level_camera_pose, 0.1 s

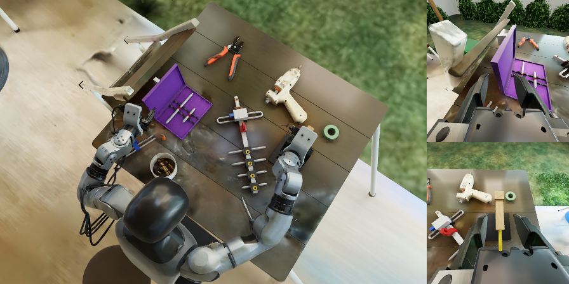R 253 1056 319, 44 66 61, 81 1 -59, 45. L -231 1137 468, 35 37 86, 93 -3 -36, 44. Camera 1237, -1 96 29, 100 1 0
R563764330544566561581501441045 L442784367535537586593497464044

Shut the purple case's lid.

R564769331544566562581501442046 L443788371533539586593500464044
